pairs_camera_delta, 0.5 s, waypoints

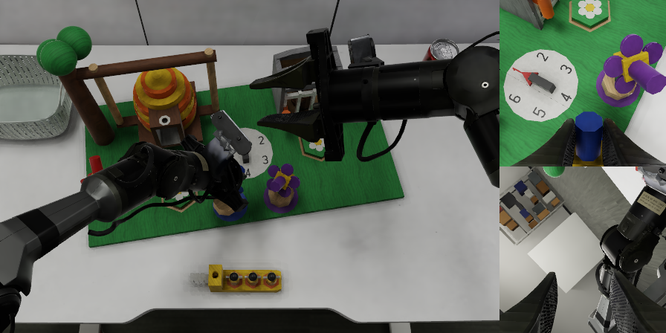R 20 -74 562, -91 2 41, 20 89 41, 37. L -25 11 817, 42 5 90, 61 72 -32, 17. Camera 889, 0 -41 -91

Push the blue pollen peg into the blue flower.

R: position x=+0 y=+0 z=+1 grip=+1 | L: position x=+0 y=+5 z=+16 rotation rx=+1.6 ry=+2.2 rz=-2.3 grip=-17
